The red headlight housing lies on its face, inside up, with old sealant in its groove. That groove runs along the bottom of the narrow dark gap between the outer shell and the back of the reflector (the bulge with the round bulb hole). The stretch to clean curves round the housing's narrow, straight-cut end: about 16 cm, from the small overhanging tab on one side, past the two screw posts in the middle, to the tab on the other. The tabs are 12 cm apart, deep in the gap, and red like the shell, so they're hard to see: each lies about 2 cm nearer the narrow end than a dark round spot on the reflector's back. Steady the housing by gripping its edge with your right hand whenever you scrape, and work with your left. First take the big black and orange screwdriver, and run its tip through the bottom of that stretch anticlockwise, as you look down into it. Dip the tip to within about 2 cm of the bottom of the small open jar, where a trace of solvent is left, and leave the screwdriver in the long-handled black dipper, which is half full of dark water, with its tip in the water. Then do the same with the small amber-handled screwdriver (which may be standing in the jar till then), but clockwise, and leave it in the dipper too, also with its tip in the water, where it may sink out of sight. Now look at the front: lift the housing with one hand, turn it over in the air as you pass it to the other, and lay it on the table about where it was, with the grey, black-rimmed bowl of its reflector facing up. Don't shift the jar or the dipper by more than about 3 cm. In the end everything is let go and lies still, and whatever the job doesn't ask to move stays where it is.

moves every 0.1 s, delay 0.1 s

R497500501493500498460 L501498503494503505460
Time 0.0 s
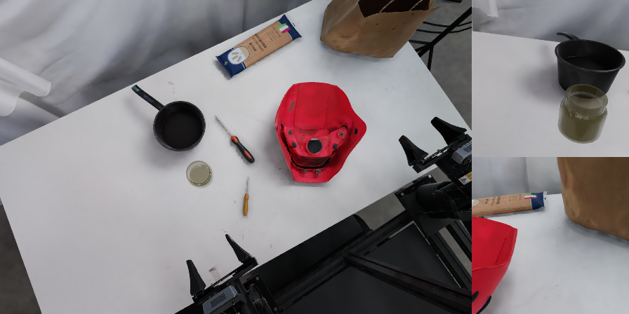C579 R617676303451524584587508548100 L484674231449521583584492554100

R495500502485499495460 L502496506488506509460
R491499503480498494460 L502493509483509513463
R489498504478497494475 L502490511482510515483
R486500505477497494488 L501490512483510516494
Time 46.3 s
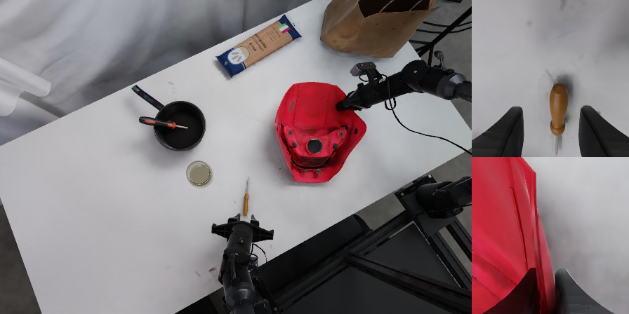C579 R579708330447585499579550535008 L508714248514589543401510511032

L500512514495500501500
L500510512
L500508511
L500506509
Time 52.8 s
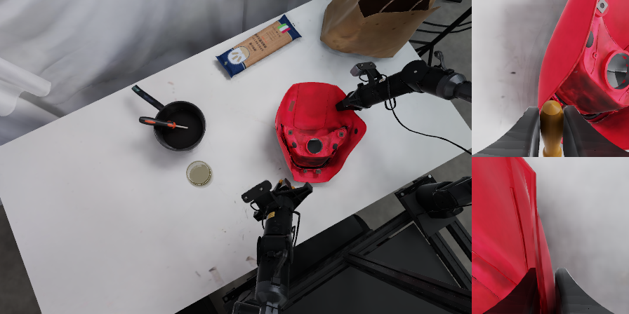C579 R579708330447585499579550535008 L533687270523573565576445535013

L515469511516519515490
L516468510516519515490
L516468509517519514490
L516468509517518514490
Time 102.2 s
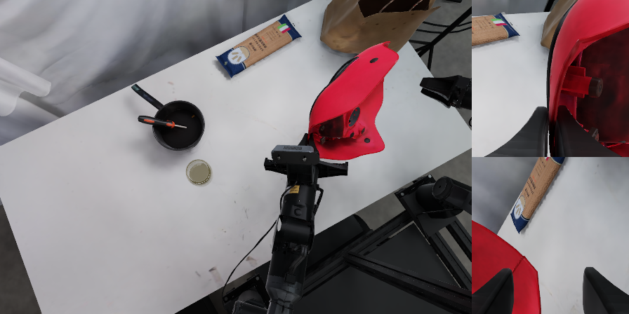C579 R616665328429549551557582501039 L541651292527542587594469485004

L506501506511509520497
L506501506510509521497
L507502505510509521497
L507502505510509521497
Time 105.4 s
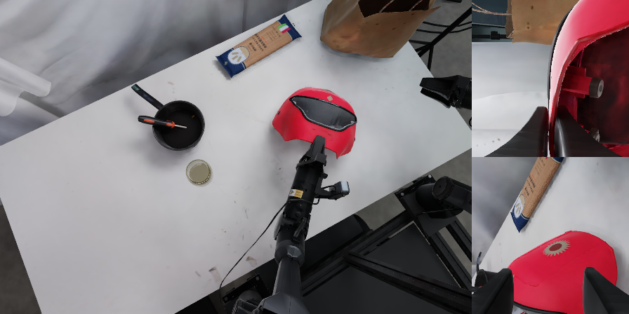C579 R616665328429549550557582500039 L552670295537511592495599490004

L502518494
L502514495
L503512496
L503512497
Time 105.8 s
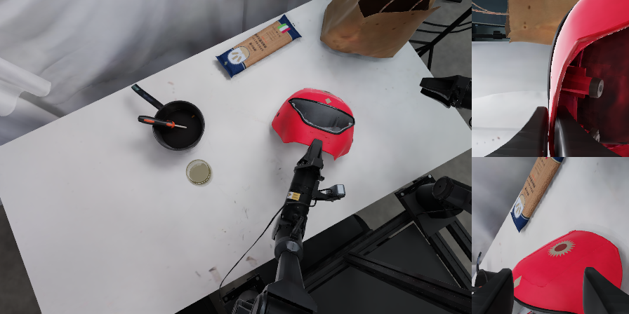C579 R616665328429549550557582500039 L552673294537509593496600492004

L503514496
L503515496
L502515495
L503513496
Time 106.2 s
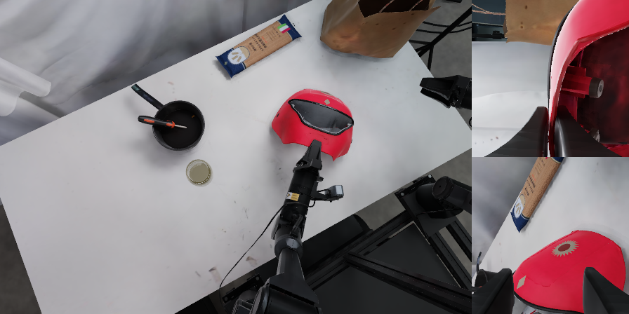C579 R616665328429549550557582500039 L552676294537508593496600492004

L503510496
L503507496
L503506496
L503506496
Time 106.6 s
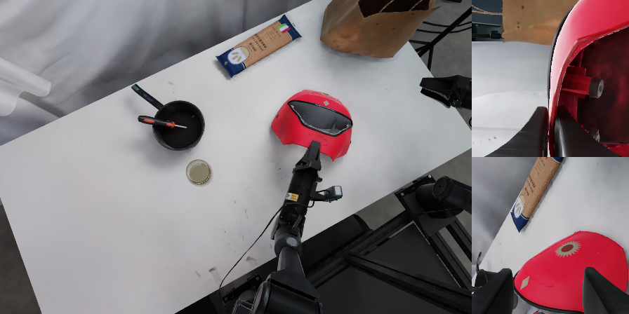C579 R616665328429549550557582500039 L552677294537508593496600493004

L503506496
L503506497
L502504498
L501503499
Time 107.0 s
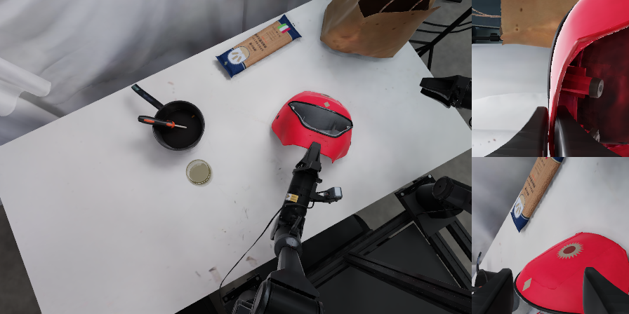C579 R616665328429549550557582500039 L552678293538508592496600493004

L501503499
L500503500
L500503500
L500503500
L500502500
L500502500
L500502500
L500502500
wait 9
L500501500500500500540
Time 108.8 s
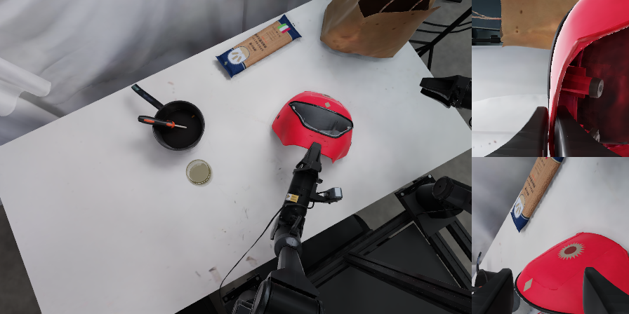C579 R616665328429549550557582500039 L552678293538508592495600493004

L500501500500500500540
L500501500500500500540
L500501500500500501540
L500502500500500501526
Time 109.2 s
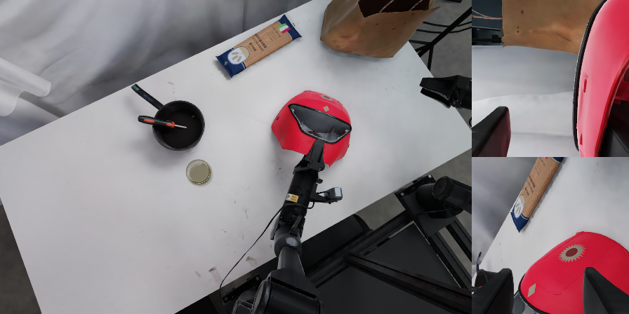C579 R616665328429549550557582500039 L553677293538508592496600493056

L500504500499500501510
L500504499
L500504499
L500504499
L500503499
L500503499
L500503499
L499503500
L499503500
L499502500
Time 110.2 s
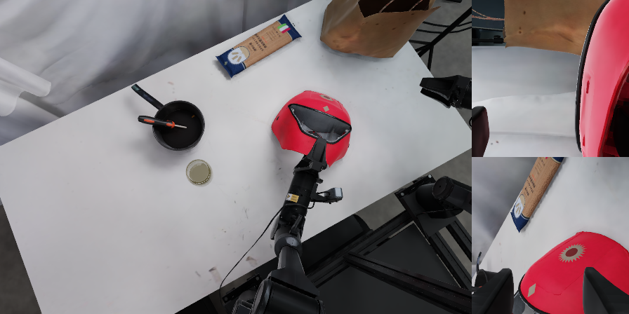C579 R616665328429549550557582500039 L553677293538507592496600494074

L494508487495499502500
L488514474491499504500
L490512476491500504500
L489510476491500504500
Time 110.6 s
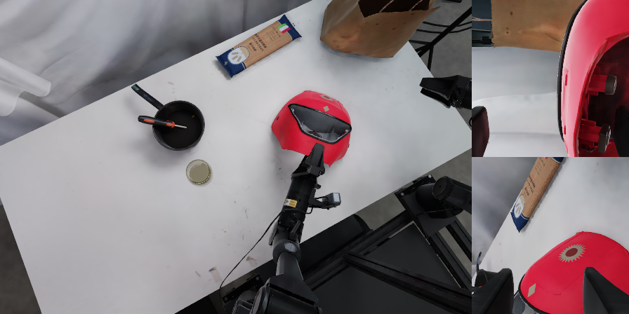C579 R616665328429549550557582500039 L551680289538514591493599488074

L489508476490499504500
L491506480492499503500
L492498483491500503500
L492490484490499504500
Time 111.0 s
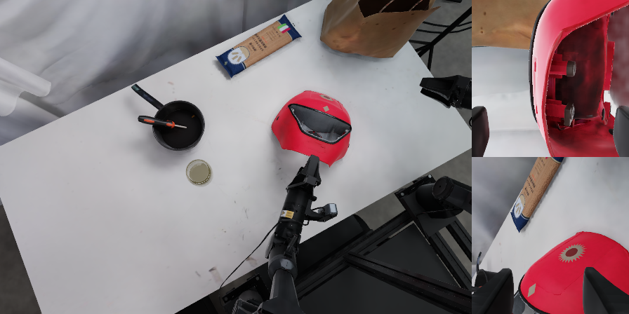C579 R616665328429549550557582500039 L548682281537525589488597477074

L490485480487499505500
L489484477486500505500
L492488485491499503500
L496493493495499501500
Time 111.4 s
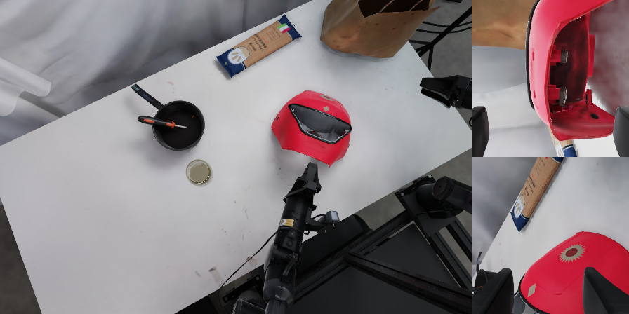C579 R616665328429549550557582500039 L546679275536538585483592466074

L498495500
L499494502
L499493503
L499493503
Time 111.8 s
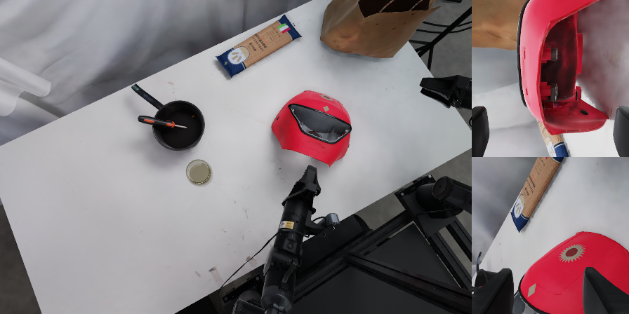C579 R616665328429549550557582500039 L545679274535542584482591462074

L499494502
L500497501
hold
hold
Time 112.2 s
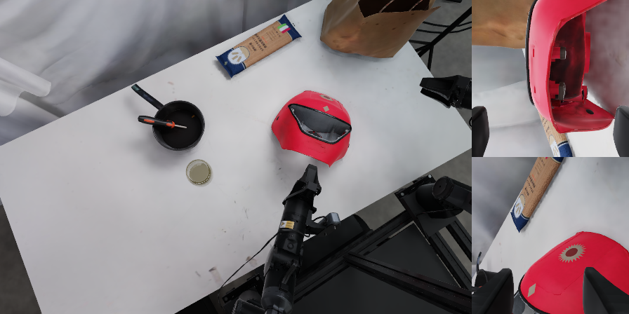C579 R616665328429549550557582500039 L545677274535541584483591463074

hold
hold
hold
hold
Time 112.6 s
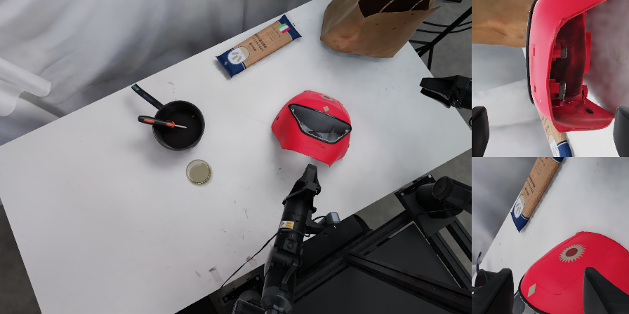C579 R616665328429549550557582500039 L545677274535541585483591463074

hold
hold
hold
hold
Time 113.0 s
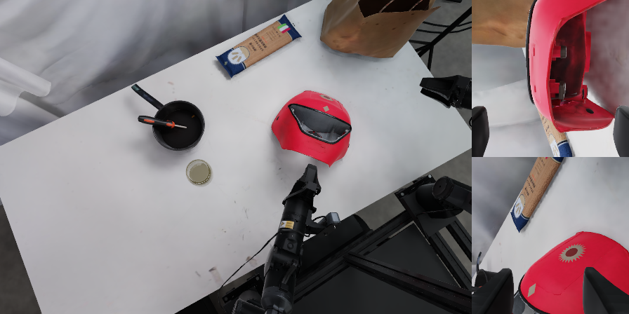C579 R616665328429549550557582500039 L545677274535541585483591463074

hold
hold
hold
hold
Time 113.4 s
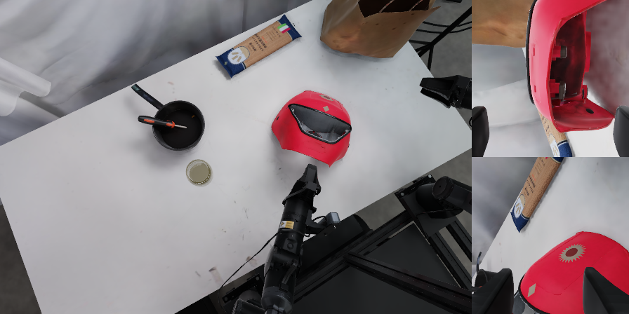C579 R616665328429549550557582500039 L545677274535541585483591463074

done
